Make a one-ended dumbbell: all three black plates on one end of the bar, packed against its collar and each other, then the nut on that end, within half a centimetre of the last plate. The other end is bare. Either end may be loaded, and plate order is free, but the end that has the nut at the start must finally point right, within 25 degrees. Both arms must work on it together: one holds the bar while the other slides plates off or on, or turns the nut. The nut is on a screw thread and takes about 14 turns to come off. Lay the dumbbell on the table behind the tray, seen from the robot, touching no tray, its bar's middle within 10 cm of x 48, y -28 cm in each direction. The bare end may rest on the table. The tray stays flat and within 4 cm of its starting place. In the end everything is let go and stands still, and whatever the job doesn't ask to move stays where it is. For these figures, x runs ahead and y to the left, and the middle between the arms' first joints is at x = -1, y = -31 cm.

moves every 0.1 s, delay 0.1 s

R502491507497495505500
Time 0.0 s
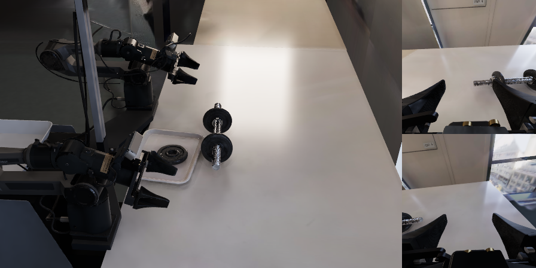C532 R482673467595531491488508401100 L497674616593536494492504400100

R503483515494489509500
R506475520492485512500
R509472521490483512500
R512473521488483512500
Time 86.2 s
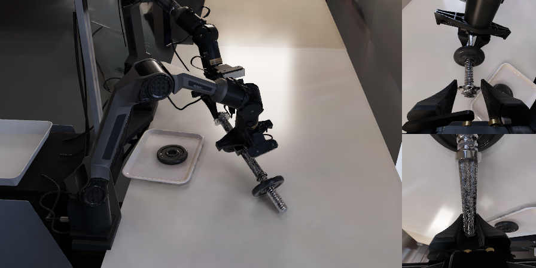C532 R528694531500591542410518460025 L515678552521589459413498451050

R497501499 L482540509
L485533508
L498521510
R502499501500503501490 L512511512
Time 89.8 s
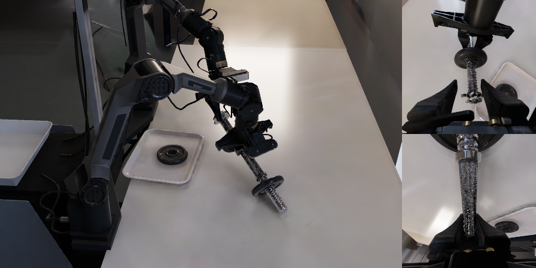C532 R528694531500591541410518460025 L519679552520589458410499456050

R498501499 L478529505
L482541511
L489529508
L503517509
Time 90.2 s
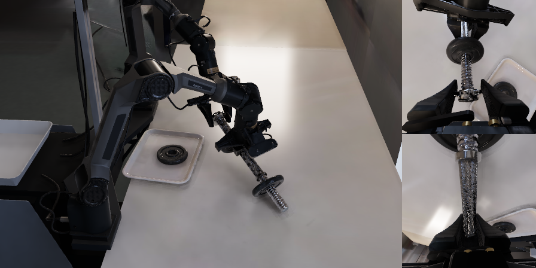C532 R527694530498591541412518456025 L513687554520589459410500456050

L517508511
L523486505
L525463496
L508466490
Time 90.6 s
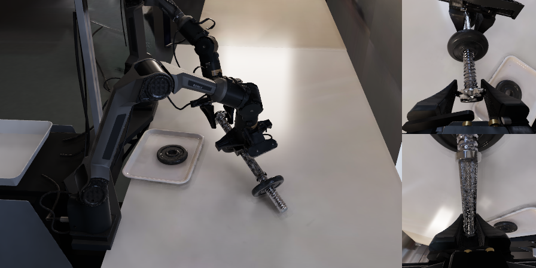C532 R528693531500591542410518461025 L518683554518589458410498457050

R498501499 L491482490
R498501499 L481511499
R498501499 L479529505
L483540510
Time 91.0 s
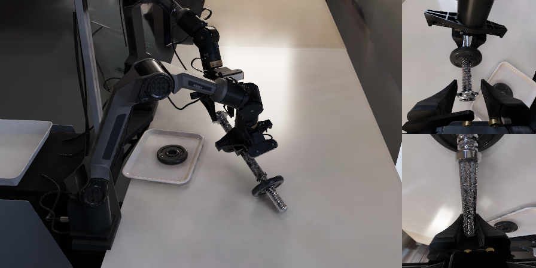C532 R528694530499591541411518458025 L515682552519589459410499456050

L489529508
L503517509
L517508511
L523485505
